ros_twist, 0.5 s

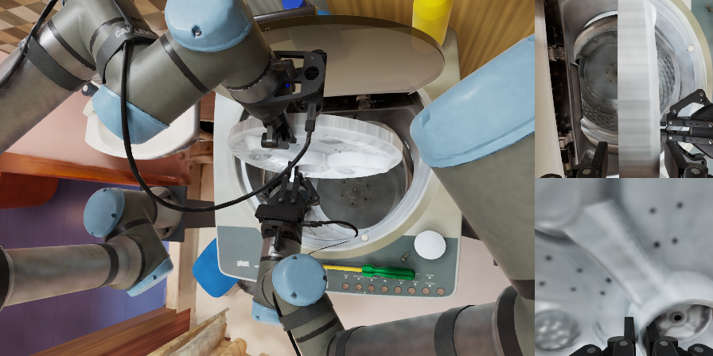R 114 19 128, 93 0 -38, -6 -99 -16, 12. L 166 -20 278, -12 0 -99, -99 4 12, 50. Camera 8 -202 856, 10 36 -93, 4 -93 -36

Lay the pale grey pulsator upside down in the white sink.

right_twist: {linear: {x: 0.000, y: 0.000, z: 0.000}, angular: {x: 0.00, y: 0.00, z: 0.00}}
right_gripper: {position: 0.000}
left_twist: {linear: {x: 0.000, y: 0.001, z: 0.000}, angular: {x: 0.01, y: 0.01, z: 0.00}}
left_gripper: {position: 0.000}
